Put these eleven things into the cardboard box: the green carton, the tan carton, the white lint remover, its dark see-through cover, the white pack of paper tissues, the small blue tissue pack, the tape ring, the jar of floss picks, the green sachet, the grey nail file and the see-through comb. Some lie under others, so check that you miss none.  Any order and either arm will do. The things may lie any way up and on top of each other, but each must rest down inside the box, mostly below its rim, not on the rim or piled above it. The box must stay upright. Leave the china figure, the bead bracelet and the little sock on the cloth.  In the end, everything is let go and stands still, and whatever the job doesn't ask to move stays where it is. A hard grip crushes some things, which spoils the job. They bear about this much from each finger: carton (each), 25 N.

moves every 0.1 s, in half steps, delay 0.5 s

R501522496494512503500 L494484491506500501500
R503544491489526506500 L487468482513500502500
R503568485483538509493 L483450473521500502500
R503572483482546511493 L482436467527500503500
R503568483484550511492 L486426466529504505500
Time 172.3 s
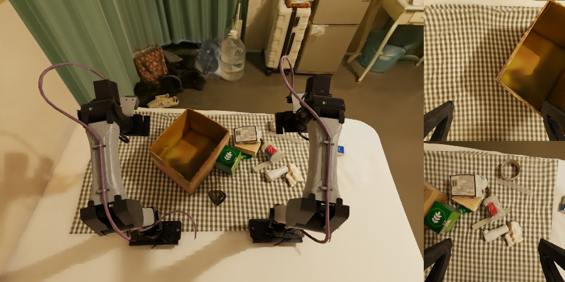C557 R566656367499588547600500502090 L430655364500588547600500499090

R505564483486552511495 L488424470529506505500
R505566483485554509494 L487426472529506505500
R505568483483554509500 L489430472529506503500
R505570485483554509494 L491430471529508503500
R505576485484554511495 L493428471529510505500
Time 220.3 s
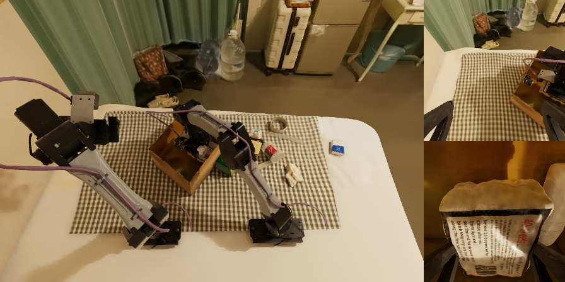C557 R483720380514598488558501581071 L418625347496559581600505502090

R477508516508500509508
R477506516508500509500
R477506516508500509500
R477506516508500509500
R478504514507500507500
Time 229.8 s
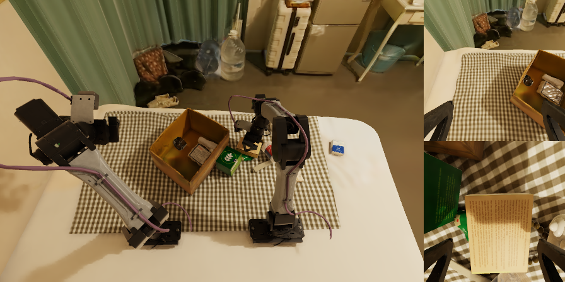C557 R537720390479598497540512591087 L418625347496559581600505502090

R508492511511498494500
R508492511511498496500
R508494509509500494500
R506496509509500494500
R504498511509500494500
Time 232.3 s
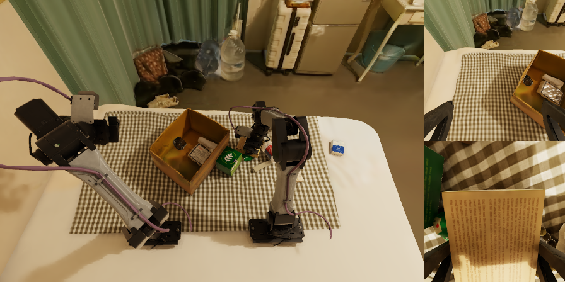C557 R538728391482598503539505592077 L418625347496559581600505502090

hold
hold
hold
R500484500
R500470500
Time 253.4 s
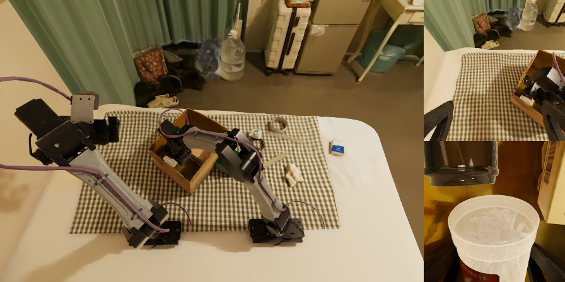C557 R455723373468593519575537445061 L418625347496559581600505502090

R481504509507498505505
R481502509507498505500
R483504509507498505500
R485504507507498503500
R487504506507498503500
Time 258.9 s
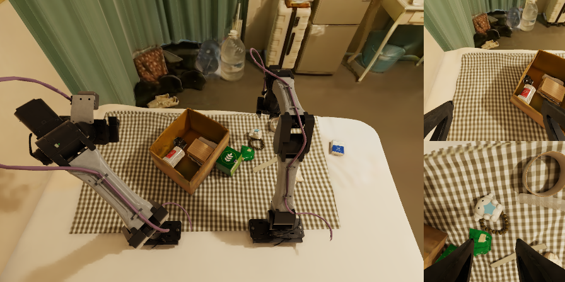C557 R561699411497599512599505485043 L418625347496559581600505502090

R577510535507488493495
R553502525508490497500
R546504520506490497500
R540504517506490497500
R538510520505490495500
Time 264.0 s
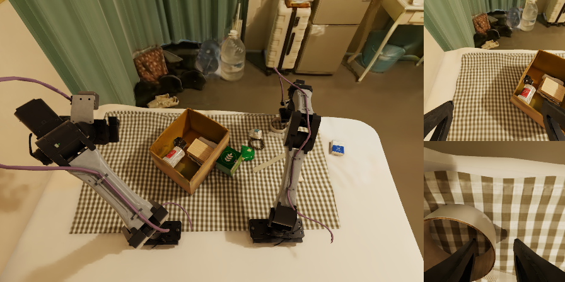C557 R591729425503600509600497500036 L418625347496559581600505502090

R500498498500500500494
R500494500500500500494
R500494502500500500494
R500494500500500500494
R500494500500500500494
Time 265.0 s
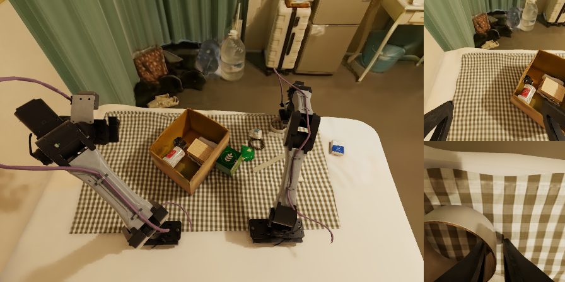C557 R591731424502600508600498499015 L418625347496559581600505502090

R500496502502500500495
R500498502500500500495
hold
hold
R500500500500500500507
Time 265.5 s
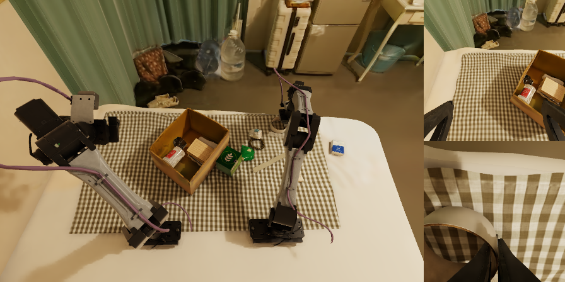C557 R591731424502600508600498499005 L418625347496559581600505502090

hold
hold
hold
R500486498
R500472498
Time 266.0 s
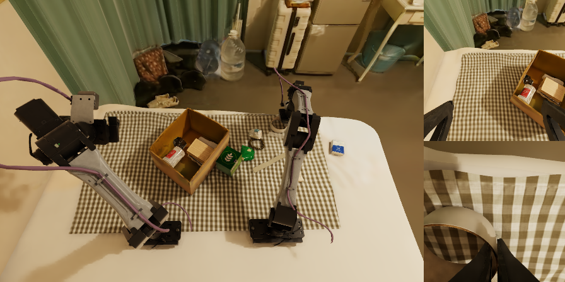C557 R591730425502600508600498499005 L418625347496559581600505502090

R500440500508500499500
R500416502513500496500
R495380497519500494500
R489338498529500493500
R472338493527494493500
R453358486521488494500
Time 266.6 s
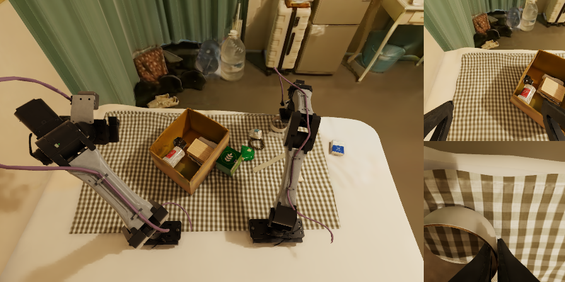C557 R591728425502600509600498499005 L418625347496559581600505502090

R429406480509482496500
R415444471499478496500
R412462465495476497500
R418458464497476496500
R423446465503476495500
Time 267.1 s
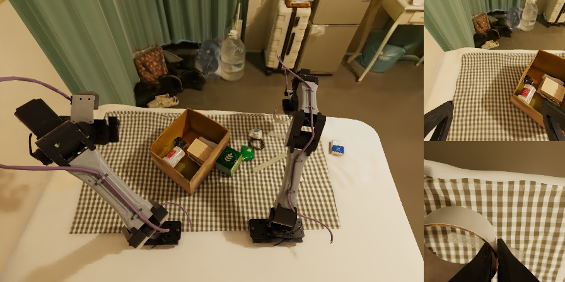C557 R589704425506597522600494499005 L418625347496559581600505502090

R425440467505476495500
R425440467505476495500
R423444467505476495500
R425450465501476496500
R424452463501476494500
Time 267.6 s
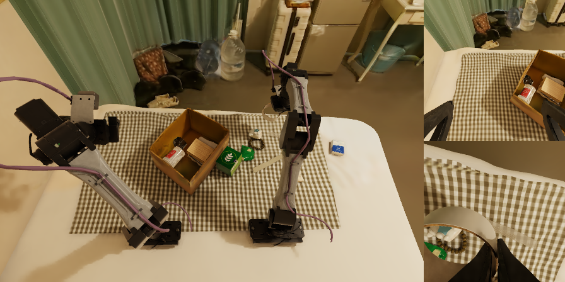C557 R572699420502598520599495513005 L418625347496559581600505502090

R424450463501476494500
R425444465503476495500
R427440464505478495500
R429438466507478495500
R429438466507478495500
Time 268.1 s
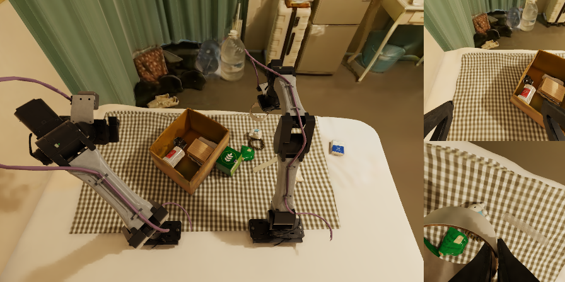C557 R555692415500598520596495527005 L418625347496559581600505502090

R427442466507478495500
R427446466508480497500
R427452466508480497500
R427456466509480496500
R427456466512482498500
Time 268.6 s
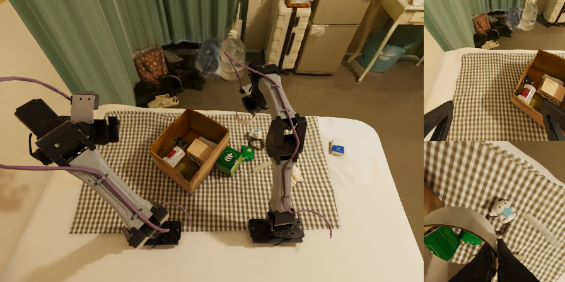C557 R538687409498599517591495541005 L418625347496559581600505502090

R427460468512482498500
R427460468514482499500
R428464470514482501500
R426466473514482501500
R424470473514482501500
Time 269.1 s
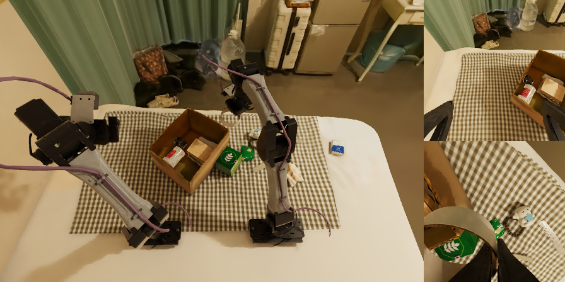C557 R520683404496599516583494555005 L418625347496559581600505502090

R422474475514482501500
R425488479514480501500
R428502484513478502500
R444532492503482493500
R459558495493484485500
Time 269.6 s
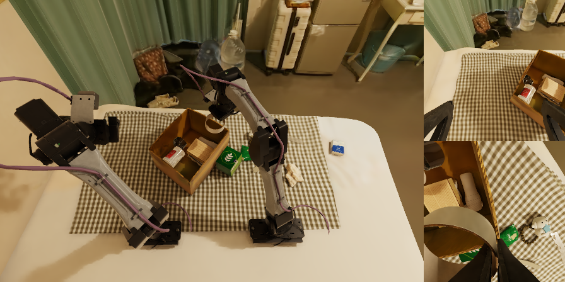C557 R503682397494598517575493566005 L418625347496559581600505502090

R476584500486486480500
R490596502482486477500
R504564499487488482500
R506552499491488485500
R504542501494488487500
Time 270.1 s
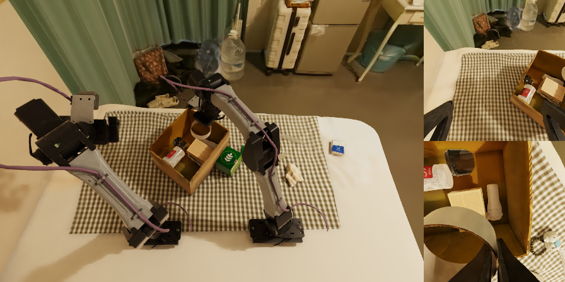C557 R489684392491598518566492575005 L418625347496559581600505502090

R504544501494488487500
R504542501494490489500
R504540499496492491500
R504530499499494494500
R504534499501494494500
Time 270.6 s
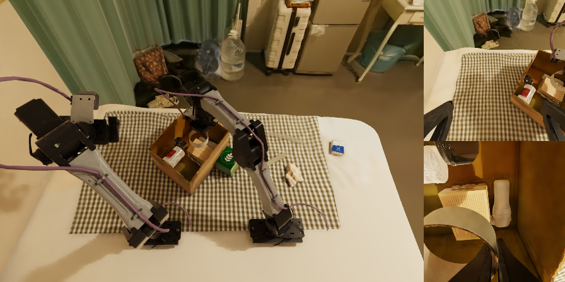C557 R487698392500600507562495579005 L418625347496559581600505502090

R502532502501494496500
R501528504504494497500
R499522506504494497500
R501522504504494497500
R501520504504494497500
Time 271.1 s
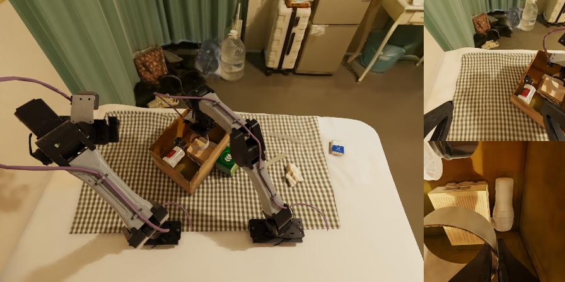C557 R488705391503600503560496580005 L418625347496559581600505502090

R502518502504494497521
R502510502504494497521
R500504502504494497513
R502500502504496497500
R502500502504496497500
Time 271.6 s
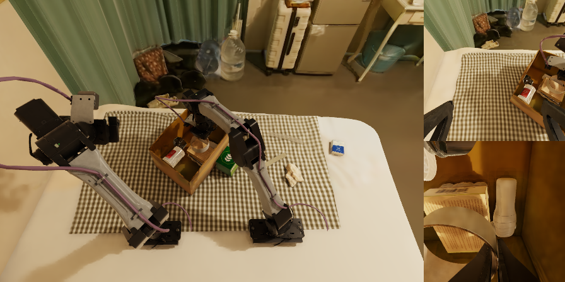C557 R487710391504600502560496580005 L418625347496559581600505502090

R502500502504496497500
R502500500504496497500
hold
R500496500
R498492500
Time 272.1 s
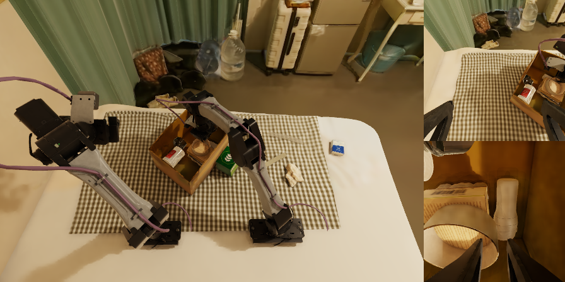C557 R487711392504600503560496580025 L418625347496559581600505502090

R498490500
R500490500
R500490500
R500492500
R500492500
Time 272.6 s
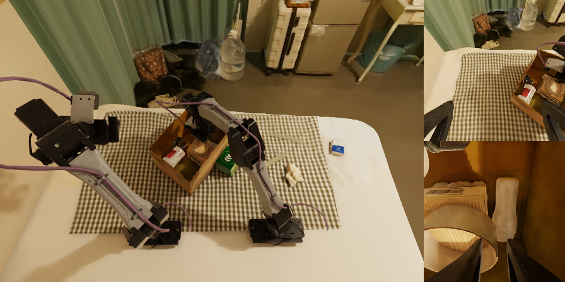C557 R488712392505600503558494581025 L418625347496559581600505502090

R500494500
hold
hold
R500472498500502502500
R500442498501504504500
R500398500508512511500
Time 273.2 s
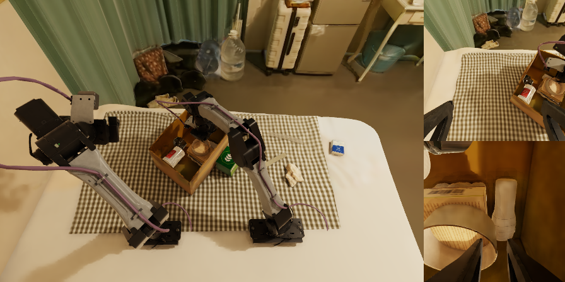C557 R488711392505600505558494581025 L418625347496559581600505502090

R498368500513520518500
R516380485512528522500
R532400474510534523500
R537444469500542520505
R529478481493550519505
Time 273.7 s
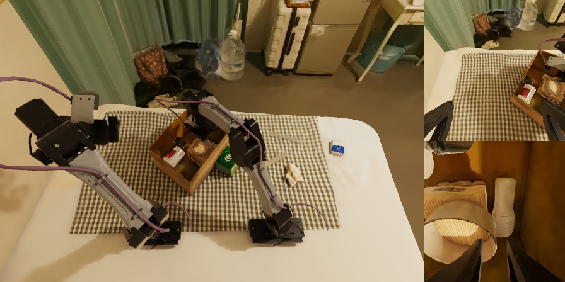C557 R487702393502600508559492580025 L418625347496559581600505502090

R521504490489556520507
R517516491487560519505
R520510486487560521507
R520496486492562522505
R523492484492562524507
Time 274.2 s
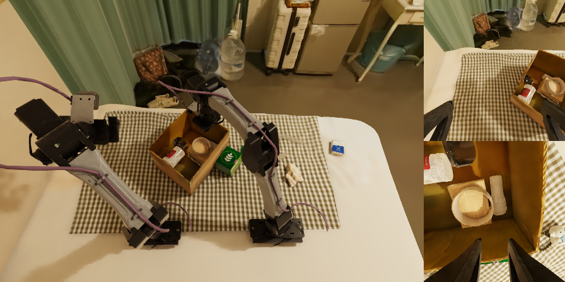C557 R493684387494599515572494569029 L418625347496559581600505502090

R525494483492562524505
R527500483492562522507
R527502483490562522505
R526502485490562522507
R528502485492562522500
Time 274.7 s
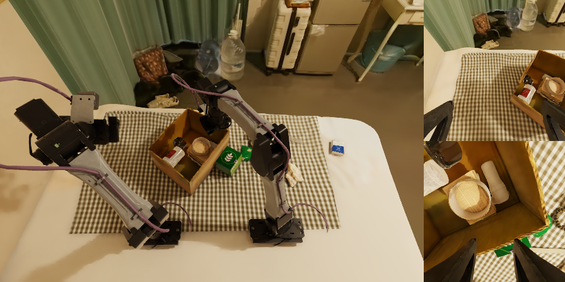C557 R501685382490599511593505537041 L418625347496559581600505502090

R528502485492562522507
R527502483492560522500
R524504486490560522506
R522506488489560520500
R519514491489560520507
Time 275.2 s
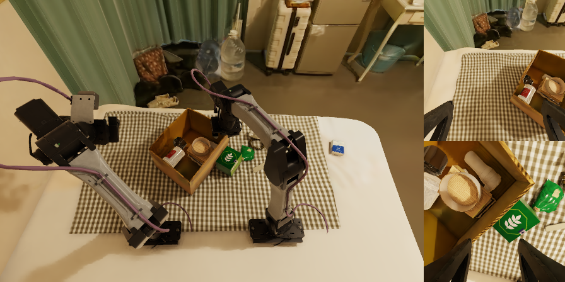C557 R509685376485598510599514506050 L418625347496559581600505502090

R517518493489560520505
R517538493493550518513
R516554497497540515510
R507568503498528513514
R497566515502522510509
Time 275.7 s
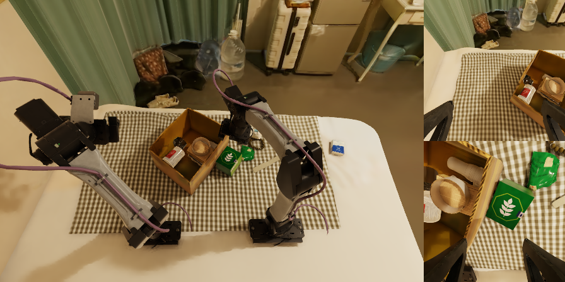C557 R517686369480597511593523471060 L418625347496559581600505502090

R490556524506516509505
R489534526506512509500
R490526526506510509509
R490524522505508507509
R493530516503508506505
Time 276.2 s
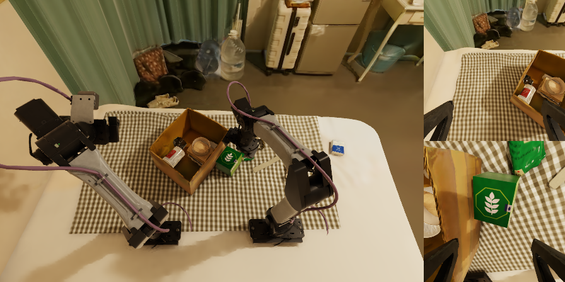C557 R522697363478597511583524450080 L418625347496559581600505502090

R494530513501508506500
R497526515501508506500
R497524515501508506500
R494524513501506504500
R496524511501506504500
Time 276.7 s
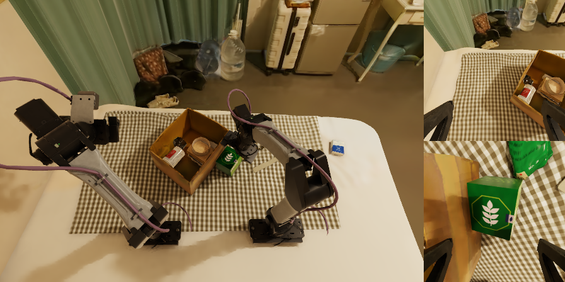C557 R521703365476596514581527448088 L418625347496559581600505502090

R496520511499506504500
R498516511498506502500
R496512511498506502500
R496512511
R497512509
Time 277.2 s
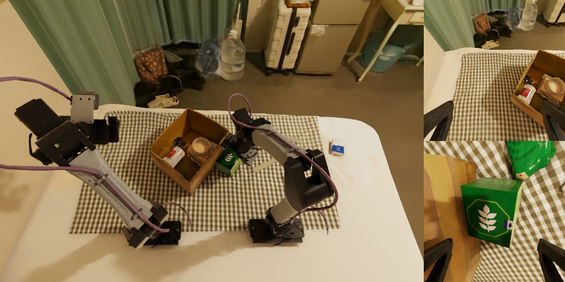C557 R521707365476596516580529447088 L418625347496559581600505502090

R497512509
R499512506
R499512504
R500508502
hold
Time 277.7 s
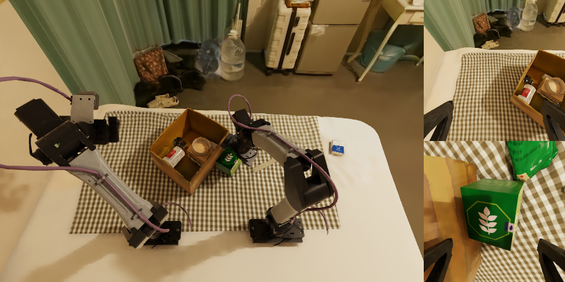C557 R520707366475595517579530446088 L418625347496559581600505502090

hold
hold
hold
R496504501
R494510503
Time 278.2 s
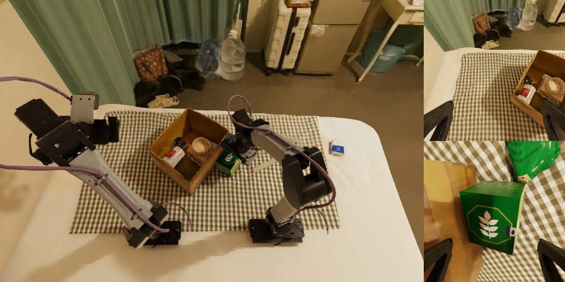C557 R520708367475596516578530445088 L418625347496559581600505502090

R491512506
R491512506
R491510506
R487512504
R485514505
R486512502
R490512502
R492514501
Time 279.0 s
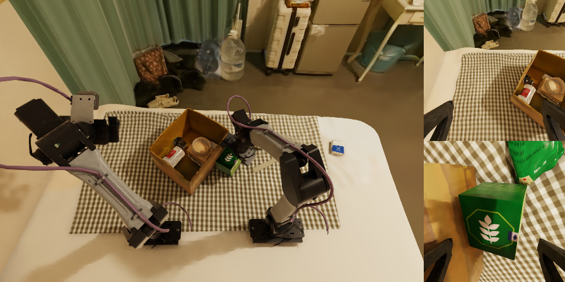C557 R520710368475596516577529444088 L418625347496559581600505502090

R492518501
R492516501
R492514501
R494514501
R494518499
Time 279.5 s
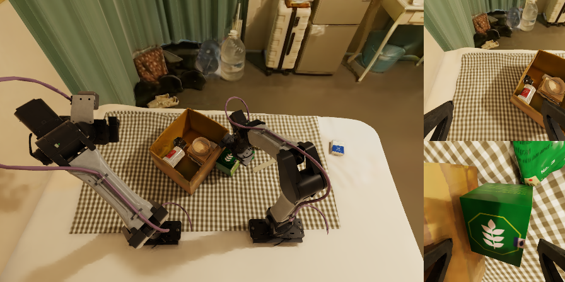C557 R518712369475595516577530443088 L418625347496559581600505502090

R496516499
R496516499
R494516501
R494518501
R496516499
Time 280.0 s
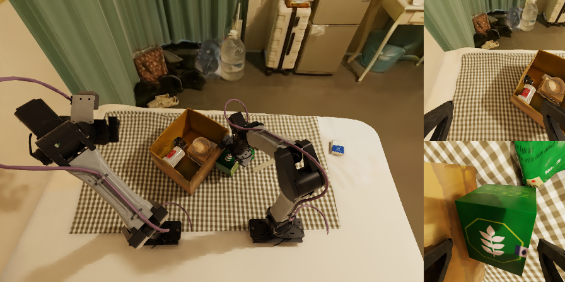C557 R518716369475595516577530443088 L418625347496559581600505502090

R494516499
R496516499
R494518501
R496516499
R496510499
